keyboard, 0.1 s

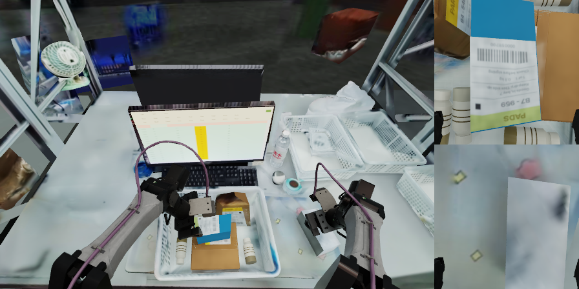R 354 729 320, -8 94 33, 96 -2 28, 89. L -63 705 309, 46 89 4, 11 -1 -99, 90. Camera 880, 0 73 68, 100 0 0

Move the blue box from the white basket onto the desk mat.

R> a12 r4 s3 L> d6 f8 w1
